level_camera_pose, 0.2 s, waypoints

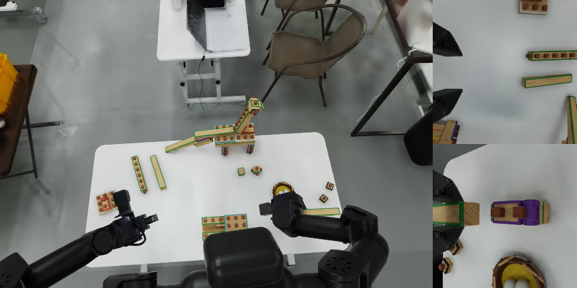R 363 1362 342, 50 86 3, -7 0 100, 31. L -285 1231 281, 7 94 33, 94 -18 31, 47. Camera 1464, -1 89 45, 100 1 0
R591841336550586503493500600031 L429808320507594533594482531047

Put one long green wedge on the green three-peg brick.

R591843335550586503495500600000 L429808320507594533594482530047
